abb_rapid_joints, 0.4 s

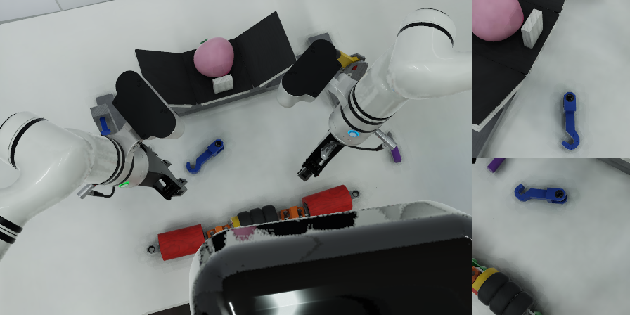R joints 46 86 -137 -90 -111 -66 -161, 303 -120 80, 4 24 -97, 63 -76 -16, 30. L joints -30 -102 116 91 130 73 -159, 336 93 85, 17 -34 -92, -89 -45 0, 32. Camera 16 71 922, 36 -9 -93, -24 -97 0
T_ROB_R: MoveAbsJ [45.5,86.3,-137.1,-89.7,-111.5,-66.1,-161.3], vmax, fine, tool0;
T_ROB_R: g_MoveTo 29.8;
T_ROB_L: MoveAbsJ [-30.1,-101.6,115.7,91.0,129.8,73.2,-158.8], vmax, fine, tool0;
T_ROB_L: g_MoveTo 31.9;

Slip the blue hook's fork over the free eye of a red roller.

T_ROB_R: MoveAbsJ [44.6,86.3,-135.4,-89.1,-113.0,-67.4,-159.7], vmax, fine, tool0;
T_ROB_R: g_MoveTo 30.3;
T_ROB_L: g_MoveTo 30.8;
